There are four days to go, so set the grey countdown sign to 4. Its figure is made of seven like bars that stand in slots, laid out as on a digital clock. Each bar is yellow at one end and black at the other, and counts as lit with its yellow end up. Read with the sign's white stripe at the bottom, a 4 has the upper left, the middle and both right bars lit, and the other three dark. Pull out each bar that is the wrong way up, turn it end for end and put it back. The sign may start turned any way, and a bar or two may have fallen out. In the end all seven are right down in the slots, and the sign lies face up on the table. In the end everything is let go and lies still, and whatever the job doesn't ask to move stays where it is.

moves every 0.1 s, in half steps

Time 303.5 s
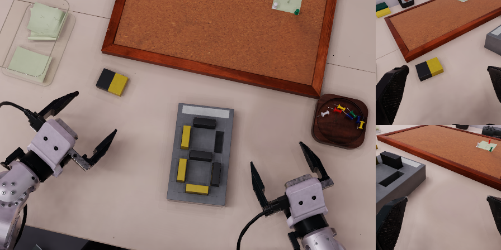C576 R535698289465522591593492537082e538682202 L462692305561528574573517434082e423680226

L515494494494512508460
L530488488488524517460
L547486482485534522460
L554492476483534525474
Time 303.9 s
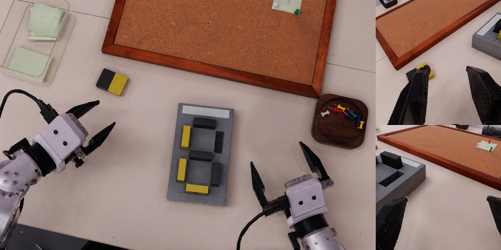C576 R535698289465522591593492537082e538682202 L468689303568537563561520423033e421678232

L559498473481534525486
L561500471480534526500
L561504471480534526500
L562508468480532526500
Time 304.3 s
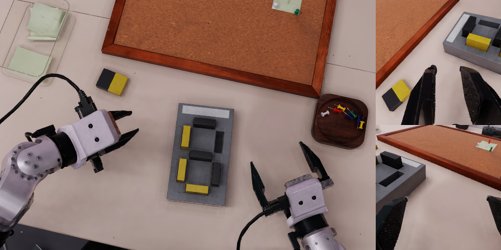C576 R535698289465522591593492537082e538682202 L480688299573552544540519410024e422674245

L562510468480532528500
L562512468480532528500
L561514471480532529500
L559518473480530528500
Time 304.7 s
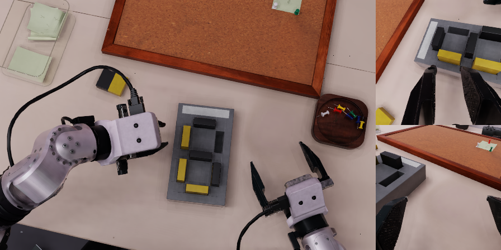C576 R535698289465522591593492537082e538682202 L493688294572566523518514403024e428669258

L539516482486520520500
L532516486488516517500
L530510488490516517500
L537504491491516515500
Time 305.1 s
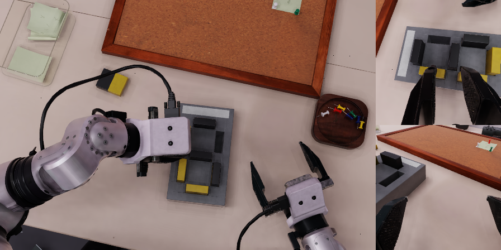C576 R535698289465522591593492537082e538682202 L500690290567574508503508400024e435665265

L522506497493510512500
L516508498494508510500
L515508502496508509500
L517504502498508507500
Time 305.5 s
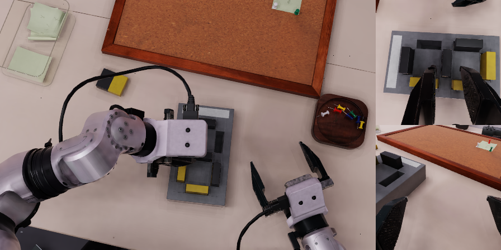C576 R535698289465522591593492537082e538682202 L503692288562578500496503400024e439663268

L516504504498508507500
L514502505499508504500
L516500504499506504500
L516500504499506504500
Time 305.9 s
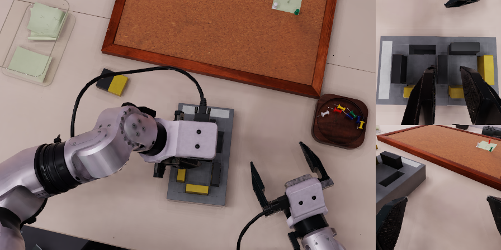C576 R535698289465522591593492537082e538682202 L506694287559580494490500400024e442662269

L512496507
L505494511
L503492512
L503490514
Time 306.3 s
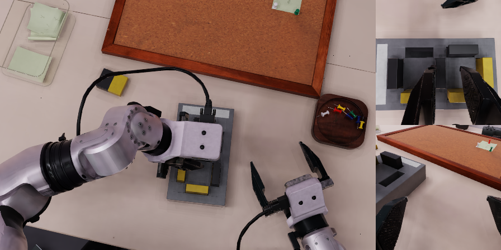C576 R535698289465522591593492537082e538682202 L506695286558581492489498401024e443661270

L503488514
L503488514
L502490510
L502494508
